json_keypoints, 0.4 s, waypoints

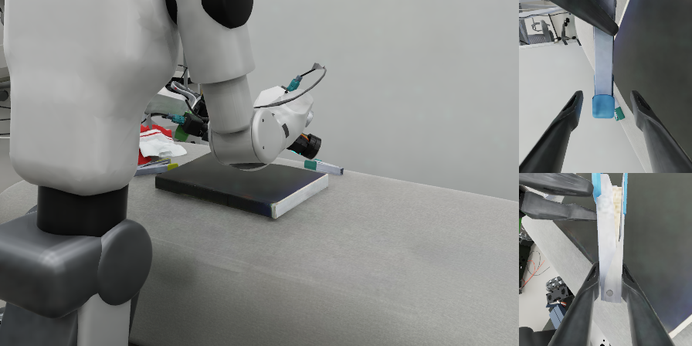R 289 -68 96, 33 69 -64, 53 -70 -49, 17. L 314 -17 106, 32 -82 -47, -18 44 -88, 41. Camera -714 -664 424, 82 48 -30, 51 -86 0
{"right": {"points": [249.6, -151.1, 172.7, 279.0, -54.8, 104.7, 298.5, -80.7, 86.6]}, "left": {"points": [275.2, 81.5, 163.1, 308.4, -3.4, 79.4, 319.6, -30.2, 133.3]}}

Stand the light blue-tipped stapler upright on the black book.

{"right": {"points": [249.7, -150.9, 172.8, 280.8, -56.9, 103.4, 297.1, -78.3, 88.4]}, "left": {"points": [280.6, 67.8, 156.6, 314.5, -18.5, 75.5, 324.6, -42.6, 124.3]}}
